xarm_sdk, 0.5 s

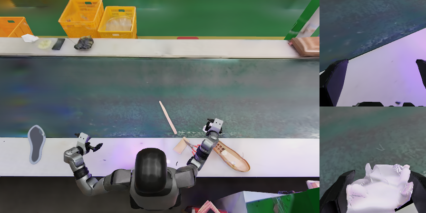R 341 -369 135, 82 -34 -47, -40 -92 -4, 60. L 228 342 135, 69 -41 -59, -47 -88 7, 81. Camera -145 -22 1052, 56 -1 -83, 0 -100 1
right.set_servo_cartesian([341.2, -368.7, 135.0, -175.3, -62.0, -27.6])
right.set_gripper_position(624)
left.set_servo_cartesian([228.2, 341.8, 135.4, 173.1, -53.2, -22.4])
left.set_gripper_position(850)

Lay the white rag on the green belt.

right.set_servo_cartesian([440.2, -311.8, 87.6, -178.3, -61.9, -22.8])
right.set_gripper_position(208)
left.set_servo_cartesian([228.3, 341.7, 135.5, 173.1, -53.2, -22.4])
